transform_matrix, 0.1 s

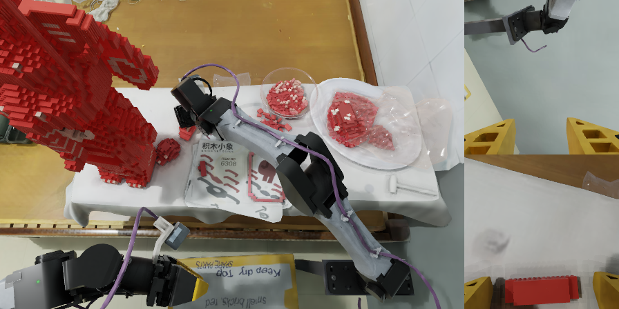R 460 122 6, 55 28 -79, 37 -92 -7, 69. L 5 72 196, -15 -93 -32, -14 -30 94, 35. Camera 61 15 747, 33 0 -94, 0 -100 0
right matrix: 0.746 0.375 0.550 0.460 0.258 -0.925 0.279 0.122 0.613 -0.066 -0.787 0.006; gripper: 0.069
left matrix: 0.978 -0.143 -0.151 0.005 -0.188 -0.303 -0.934 0.072 0.088 0.942 -0.323 0.196; gripper: 0.035

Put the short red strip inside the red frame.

right matrix: 0.729 0.383 0.567 0.462 0.274 -0.923 0.271 0.123 0.627 -0.042 -0.778 0.008; gripper: 0.070
left matrix: 0.978 -0.143 -0.149 0.005 -0.187 -0.303 -0.934 0.072 0.088 0.942 -0.323 0.196; gripper: 0.036
